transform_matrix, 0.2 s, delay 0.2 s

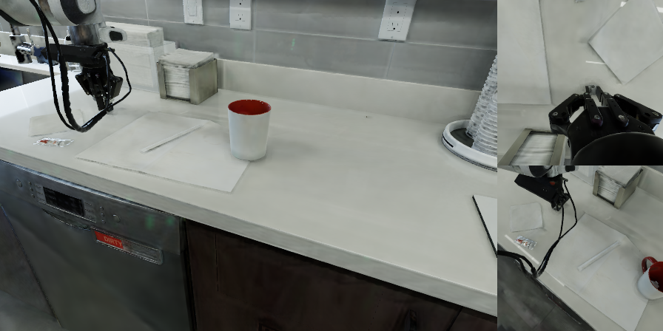R 734 242 22, 0 0 -100, -14 99 0, 23. Camera 139 -476 352, 78 35 -52, 43 -90 2
matrix: -0.991 -0.137 0.004 0.734 -0.137 0.991 -0.003 0.242 -0.003 -0.003 -1.000 0.022; gripper: 0.023

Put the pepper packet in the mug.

matrix: -0.999 0.041 0.008 0.727 0.041 0.999 0.000 0.146 -0.008 0.000 -1.000 0.109; gripper: 0.000
